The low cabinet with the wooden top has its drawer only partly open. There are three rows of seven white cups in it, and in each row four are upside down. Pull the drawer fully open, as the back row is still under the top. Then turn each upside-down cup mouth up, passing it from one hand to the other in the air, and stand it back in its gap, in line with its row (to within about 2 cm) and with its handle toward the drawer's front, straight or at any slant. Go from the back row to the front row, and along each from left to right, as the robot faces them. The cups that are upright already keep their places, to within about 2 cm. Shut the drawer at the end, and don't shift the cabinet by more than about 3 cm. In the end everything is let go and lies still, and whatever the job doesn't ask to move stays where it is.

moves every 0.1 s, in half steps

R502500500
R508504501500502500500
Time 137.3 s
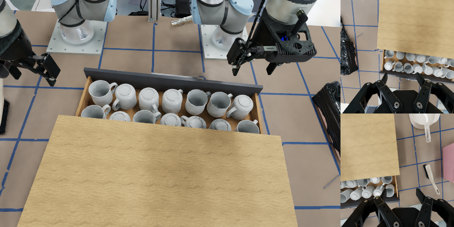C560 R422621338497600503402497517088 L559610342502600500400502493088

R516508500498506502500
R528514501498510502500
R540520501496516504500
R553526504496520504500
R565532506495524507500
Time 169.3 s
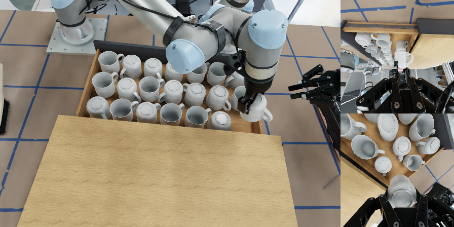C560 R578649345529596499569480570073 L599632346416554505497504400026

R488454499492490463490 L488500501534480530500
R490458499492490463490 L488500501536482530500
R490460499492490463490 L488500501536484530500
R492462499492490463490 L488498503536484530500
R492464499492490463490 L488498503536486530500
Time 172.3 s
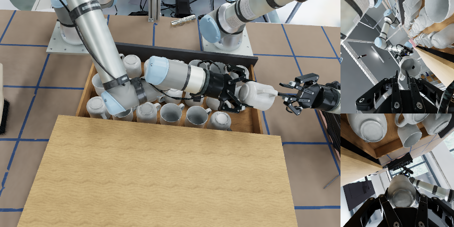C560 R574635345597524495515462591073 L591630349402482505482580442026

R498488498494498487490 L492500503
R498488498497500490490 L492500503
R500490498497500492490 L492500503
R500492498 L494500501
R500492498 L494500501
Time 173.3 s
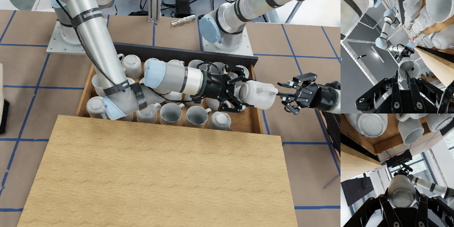C560 R574633345598517494512464593073 L589630349402482505482580442026

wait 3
L490494503500500498500
L481490506499498494500
L471486507
L463486508
L457486507
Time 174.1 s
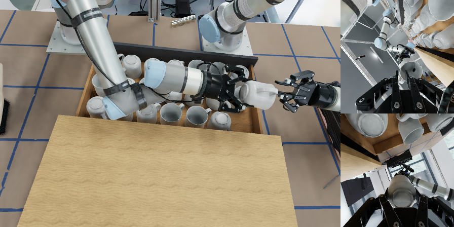C560 R574633345598518494512464593073 L586628350401484505484580442026

L454488505
L454490503
L454492503
L462494502
L468494502
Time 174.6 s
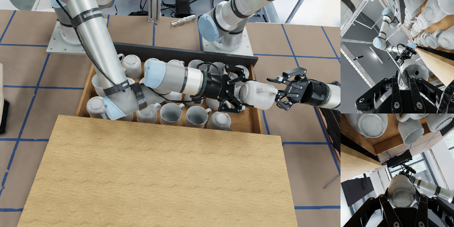C560 R574633345598518494512464592073 L579627350401485505485580442026

L478496501
L486498502
L492498501500500500474
L496500500500500502474
L498500500500500500474
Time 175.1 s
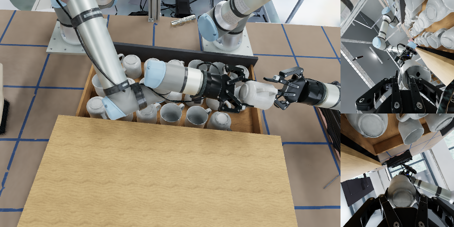C560 R574633345598518494512464593073 L577627350401485505485580442020

hold
L500500500500500500487
L500500502502502502494
R498500498502500502515 L500500502502502502494
R498500498502500502515 L500500502502502502494
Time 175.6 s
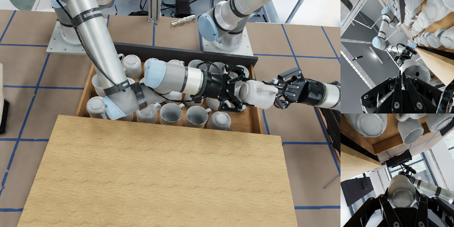C560 R574633345598517495511464593073 L577627350401485504485580441007

R486498498502500502515 L508504501
R476496499500500500515 L518510502
R464494498500500500514 L520522502500500498494
R458494501 L522532501
R454492501501502506500 L519542504491498489494
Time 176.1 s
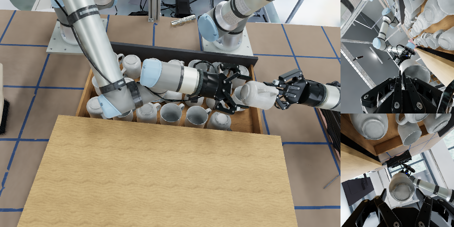C560 R571632345598518495512464592087 L579629351401485505485580442007

R452494502503502510500 L515546504486498480494
R452498502507504525500 L511550507478500468494
R452504502510506537500 L507550507471500457494
R454510501512510549500 L507548505466502452494
R454516503513512557500 L507546505461502446494
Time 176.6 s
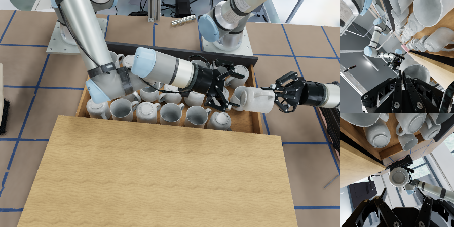C560 R564632345595532493519462591087 L580636351400502506498574432007

R456522505513514563500 L506544503461504444494
R461526507516514565500 L506542503461506444494
R462526506516514567500 L506538503461508444494
R466526506514514567500 L504536504461510444494
R468522506514516567500 L506534503463512444494
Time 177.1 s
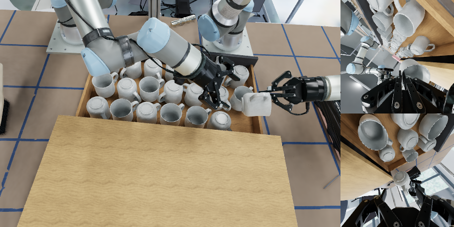C560 R559636345578561490539465585087 L581643352405532505514556418007

R470520505512516567500 L506532501463514444494
R474518505512518567500 L506528501465516444494
R476516503510518565500 L506526501465518442494
R476514503510520565500 L506524501467520441494
R478514503510520565500 L506522501467522441494
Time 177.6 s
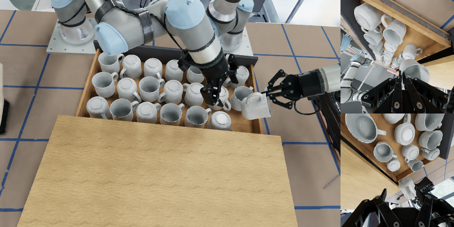C560 R555638345552585488557477579087 L581647353420559505520535408007

R480518502510522565500 L506520501469524443494
R480516502508522566500 L506520501469526443494
R482516502507520560500 L506518501471528443494
R484514502504518554500 L508516499473528443494
R486512502502512538500 L508514499475530442494
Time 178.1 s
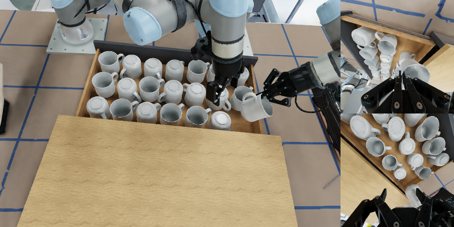C560 R552640346521597487570494572087 L582650353441581503514514402007

R488512501503508526500 L508512499477530442494
R490512501502504516500 L508512499481532442494
R490512501501502508500 L508510499481534442494
R492512501 L508510499485534441494
R492512501 L508508499485534441494
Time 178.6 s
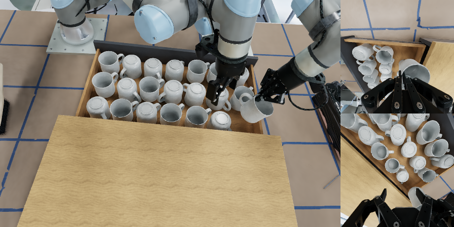C560 R551641346512598487572500570087 L583652353469595502499502400007

R492512501 L506508499487534443494
R492510501 L506508499490534445494
R494506501 L506504499493526459494
R494504501 L506504499496520468494
R494506501 L504504500497514476494
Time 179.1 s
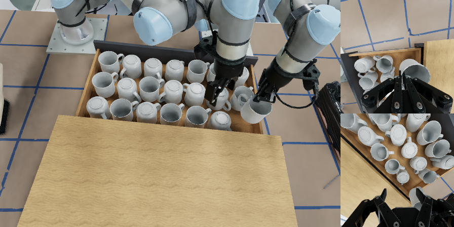C560 R550643346512598488572500570087 L584654353494600501483500401007

R494504499 L504504500498510482494
R494504499 L502506500499506488494
R494504499 L502506500499504492494
R494504499 L502504500
R494504501 L502506500
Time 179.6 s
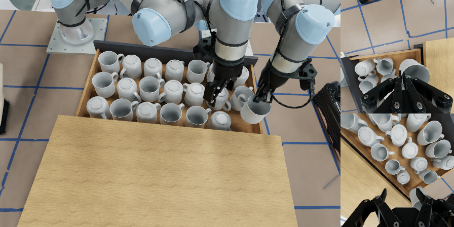C560 R550643346512598487572500570087 L584654353500600500480500402007

R494506501 L502506500
R494504501 L502506500
R494504501 L502506500
R494504499 L502508500
R494504499 L502506500
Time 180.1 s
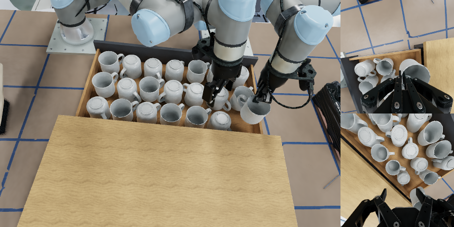C560 R549644346512598487572500570087 L584655354500600500480500402007

R496504498 L502506500
R496502498 L502504500
hold
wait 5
R506510501500498498500 L500510500496500502494
R512522501500496496500 L498522500492500503494
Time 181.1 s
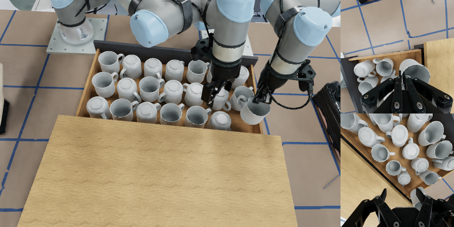C560 R548645346512598487572500570087 L584656354500600500480500402007

R516532500495490491500 L498534500492500503494
R520540500492484487500 L496540500492500501494
R520544500490478483500 L498542500
R520542498488476479500 L498544500
R520538498485474478500 L498544500
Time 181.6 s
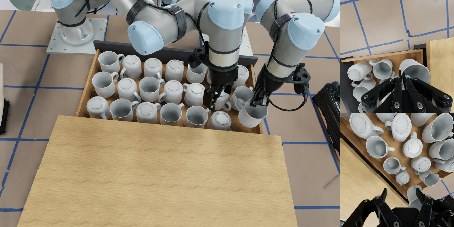C560 R551650346521597485565498576087 L584662354500600497480497402006

R520538498485472478500 L498542500
R518534498483472478500 L498538500
R518532500483472478500 L498536500
R516530500483472478500 L498534500
R516528500481474478500 L498532500
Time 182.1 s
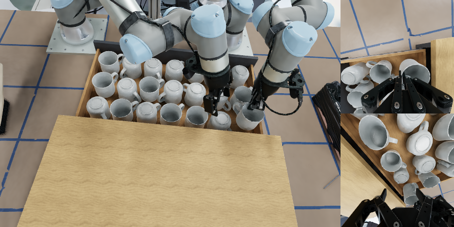C560 R554656345534592481553497585087 L584668354500600496480496402006

R514524498484476480500 L498530500
R512522499484480482500 L498526500
R512522499488486487500 L498524500
R510520499493490491500 L498522500
R510520501495494495500 L498520500
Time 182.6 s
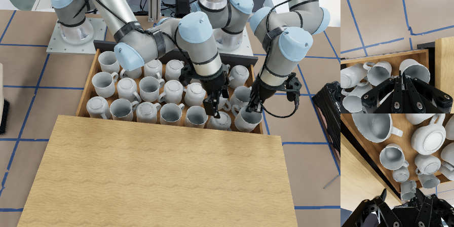C560 R556658345544587478545500589087 L584672354500600496480496402006

R508524501 L498520500
R508524501 L498518500
R508522501 L498518500
R506520501 L498516500
R506520501 L498514500
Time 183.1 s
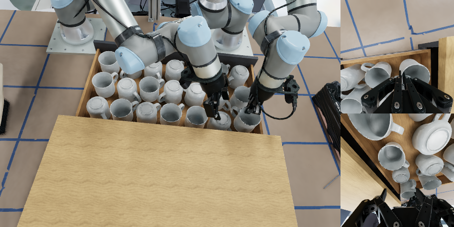C560 R557660345545586478544500590087 L584674354500600496480496402006

R506518501 L498514500
R506518501 L498512500
R506518501 L498512500
R506516501 L498510500
R506516501 L498510500
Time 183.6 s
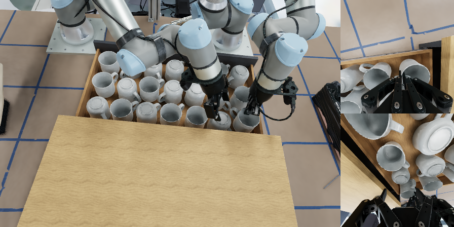C560 R557662345545586478544500590087 L584676354500600496480496402006

R506514499 L498510500
R506514499 L498508500
R506514499 L498508500
R506510499 L498506500
R504510500 L498506500
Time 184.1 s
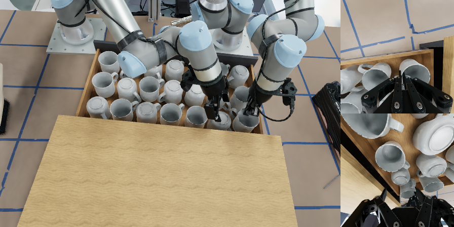C560 R558664345545587478544500590087 L584678354500600496480496402006

R504510500 L498506500
R504510500 L498506500
R504510500 L498506500
R504510500 L498508500
R504510500 L498506500
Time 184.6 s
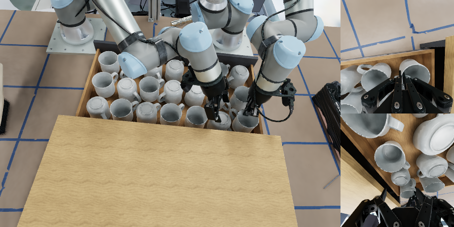C560 R558664345545587478544500590087 L584679354500600496480496402006

R504510500 L498506500
R506510499 L498506500
R506510499 L498506498
R506510499 L498506498
R506510499 L498506498
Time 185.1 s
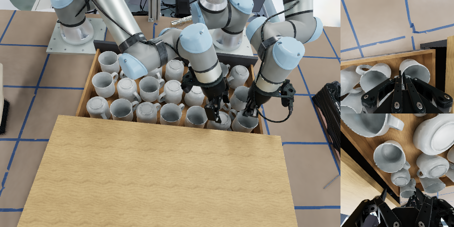C560 R559665345545587478544500590087 L584680354500600496480496402006

R504508502 L498506500
R504508502 L498504500
R502506502
R502506500
R502506500
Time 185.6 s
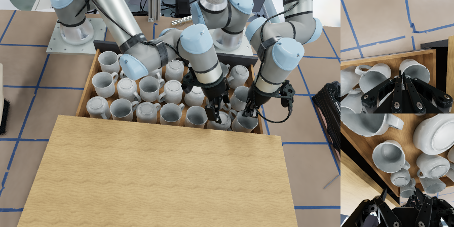C560 R559666345545587478544500590087 L584680354500600496480496402006

R502504500
hold
hold
hold
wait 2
R502510500 L500500500500500500514
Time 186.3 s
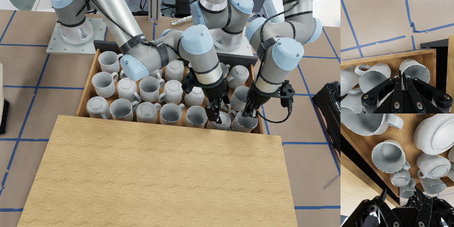C560 R559667345545587478544500590087 L584680354500600496480496402006

R504522502 L502498500500500500512
R506532501 L502498500500500500512
R506540501 L502498500500500500512
R504546502 L500490500500500500505
R502548502 L502482500
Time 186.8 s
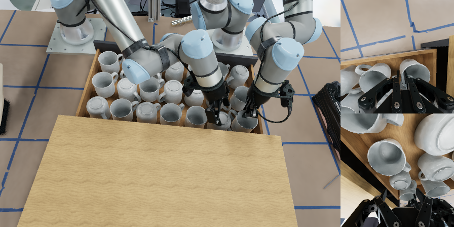C560 R560671345545586478544500590087 L584680354499600496480496402018

R500540502 L502480500
R498536502 L502478498
R498534502 L500478498
R498532502 L500478498
R498532502 L500478498
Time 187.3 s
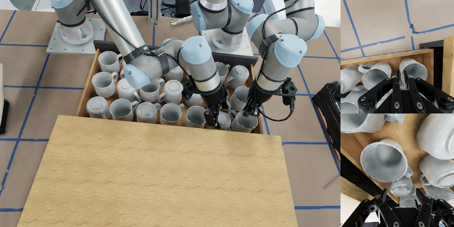C560 R560676345545586478544500590087 L584677354499600496480496402019

R498530502 L500476498
R498528502 L500476498
R498526502 L500476498
R498524502 L498476498
R498522502 L498476498
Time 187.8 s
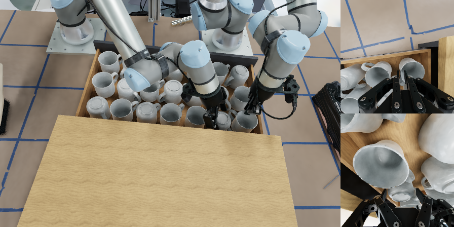C560 R560680345545586478544500590087 L584674354499600496480496402019

R498522502 L496476498
R498520502 L496476498500498502500
R498520502 L496476498
R498516500 L494476499501492508508
R498512500 L494476499501486512508
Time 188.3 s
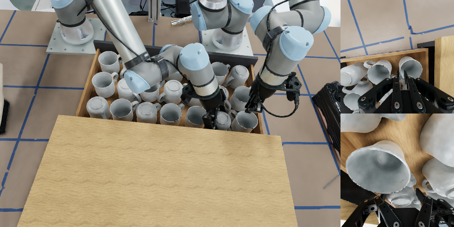C560 R560682345545586478544500590087 L583671354499600497480497402019

R498508500 L492476497502480518508
R498504500 L492478497505476522508
R498500500500500500460 L490478497505474524500
R498498498500500500460 L490478497507472525500
R498494498500500500460 L490478497507472525500
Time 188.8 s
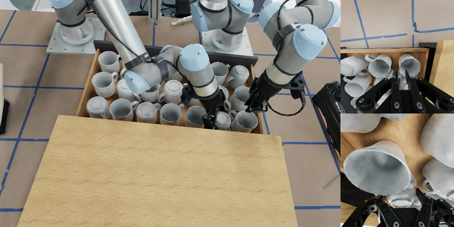C560 R560683345545587478544500590081 L582667354487599498493497400027

R498490498 L490476497507472525500
R498478498500500500460 L488478497509472525500
R498466498500500500460 L488478497509470525500
R500456498500500500460 L488478497511470525500
R502446498 L488478497511472525500
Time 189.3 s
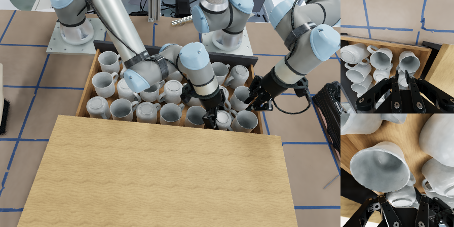C560 R560681345545587479544500590076 L580664353476597500507501400027

R502444498 L488480497513472525500
R502442498 L488480497513472525500
R502442498 L488480497513472527500
R502442498 L488480497515472526500
R502442498 L488480497515474526500
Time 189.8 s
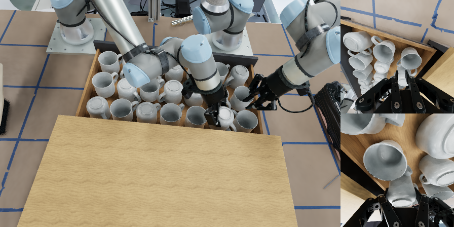C560 R560673345545587479544500590076 L578661353462592502522511403027

R502440498 L485480496515474524500
R500440498 L485480496517474524500
R500440500 L485480496517474524500
R500440500 L488480497519474524500
R500440500 L488480497519474524500
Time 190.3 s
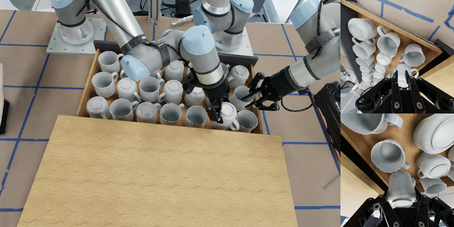C560 R560666345545587479544500590076 L576658353450586504532523408027

R500442500 L488480497519476524500
R498442500499504494490 L488480497521476524500
R496442500499508490490 L486480498521476524500
R492442501498512486490 L486480498521476524500
R488444501498516482490 L486480498521478524500
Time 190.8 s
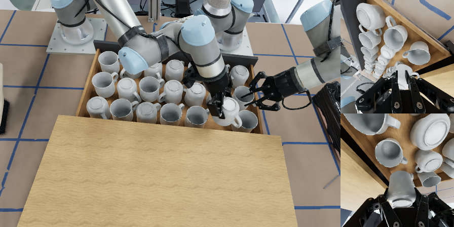C560 R559658345547585477546498589076 L573655353439579505540537416027

R486444504497520478490 L487480495523478524500
R484444504499522476490 L487480495523478524500
R484444504499522474490 L487480495525478523500
R482444504499522474490 L488480497525480525500
R482446504499522474490 L488480497525480523500
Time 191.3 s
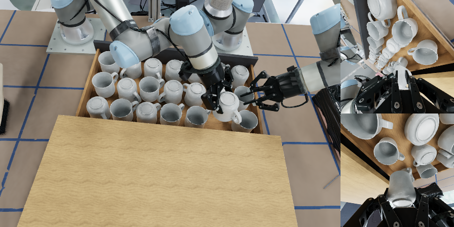C560 R557652346553580472554494584076 L571652352430571507543550425027

R482446504501520472490 L488478497525480523500
R482446504501520472490 L488478497527482523500
R482446504501520472490 L488478497527482523500
R482446504501520472490 L488480497527482523500
R482444504503520471490 L488480497527482523500
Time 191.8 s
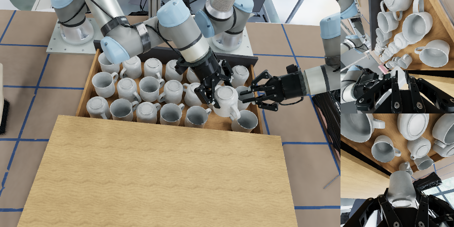C560 R555644346561571466562484577076 L569649352420559509543566438027

R483446506503520471490 L487480495527484523500
R483446506502520470490 L487480495529484523500
R483448506502518470490 L487480495529486523500
R482448504502520468490 L488478497533484524500
R480448504504520463490 L486476498536484528500
